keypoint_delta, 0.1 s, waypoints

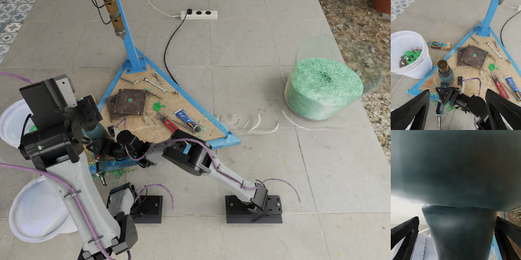R -404 831 349, -98 18 8, 20 95 24, 88. L -323 509 330, -30 65 69, 91 -1 41, 66. Camera 904, 0 89 46, 100 0 0

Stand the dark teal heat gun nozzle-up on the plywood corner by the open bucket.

R499499499500496495502504501 L500500500495501498504500501
